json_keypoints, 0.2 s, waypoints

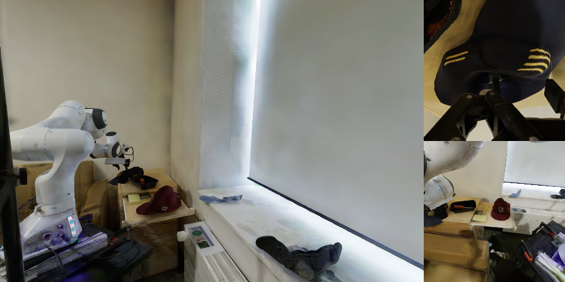R 703 516 135, 46 28 -84, -51 86 1, 57. Camera -380 -821 555, 88 46 -12, 46 -89 2
{"arm": {"points": [648.1, 482.5, 236.7, 722.5, 482.9, 135.1, 683.6, 548.8, 135.7]}}

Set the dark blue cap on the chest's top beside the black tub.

{"arm": {"points": [605.3, 450.7, 287.4, 679.8, 451.5, 185.9, 640.6, 517.0, 186.3]}}
